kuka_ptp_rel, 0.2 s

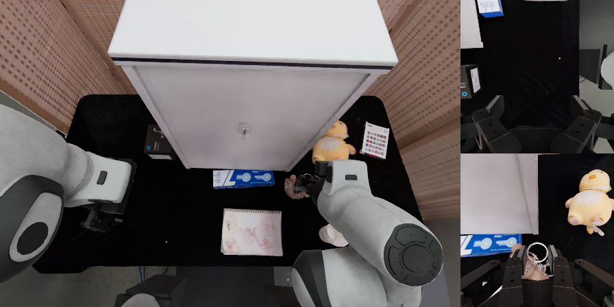R joints 8 -30 -5 -170 -12 171 -34, 423 -212 242, 50 3 -86, 5 -100 -1, 28. L joints 0 -40 1 -154 0 112 45, 322 250 303, -4 -2 -100, -100 0 4, 85. Camera 263 -3 797, 37 2 -93, 8 -100 1

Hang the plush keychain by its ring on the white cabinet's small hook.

R: PTP_REL {A1 -3.70, A2 -4.14, A3 8.79, A4 -1.93, A5 -0.76, A6 6.08, A7 7.32}
R: GRIP(0.4)
